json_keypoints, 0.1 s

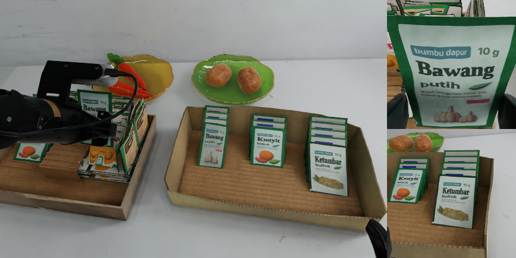R 178 -280 140, 96 7 -27, 5 -100 -8, 100. L 352 206 183, 64 -14 -76, -19 -98 1, 65. Camera 6 22 530, 70 1 -72, -1 -100 -2
{"right": {"points": [62.8, -288.4, 172.3, 175.3, -220.7, 144.9, 181.1, -340.0, 135.8]}, "left": {"points": [275.7, 222.6, 274.1, 344.0, 164.5, 183.7, 360.3, 248.2, 182.4]}}

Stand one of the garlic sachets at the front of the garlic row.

{"left": {"points": [270.1, 140.5, 266.3, 339.3, 84.0, 176.5, 354.0, 163.8, 174.3]}}
